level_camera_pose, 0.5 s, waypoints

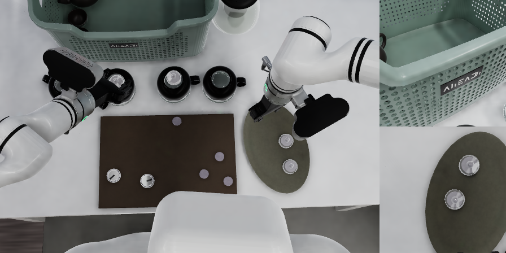R 159 931 264, 0 100 0, -86 0 -50, 33. L -156 939 336, 32 75 58, 88 0 -48, 39. Camera 1014, 0 97 24, 100 0 0
R540733316500600500414500450033 L461735334532575558588500452039

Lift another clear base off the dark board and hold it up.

R523733305500600500414500448033 L460728328533575557587499450041
